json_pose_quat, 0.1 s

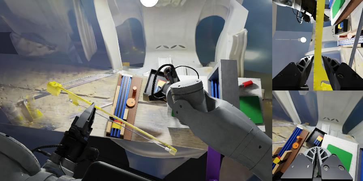R 370 22 130, 35 26 -90, 58 -82 -1, 0. L 213 207 209, 99 -7 -10, -10 -1 -99, 25. Camera 88 22 992, 27 10 -96, 35 -94 0
{"right": {"position": [0.370, 0.022, 0.130], "rotation": [0.073, -0.929, -0.293, -0.212], "gripper": 0.000}, "left": {"position": [0.213, 0.207, 0.209], "rotation": [0.450, -0.511, 0.539, -0.496], "gripper": 0.025}}

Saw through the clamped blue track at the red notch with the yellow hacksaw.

{"right": {"position": [0.375, 0.020, 0.132], "rotation": [0.068, -0.928, -0.296, -0.216]}, "left": {"position": [0.214, 0.199, 0.206], "rotation": [0.469, -0.502, 0.528, -0.499], "gripper": 0.000}}
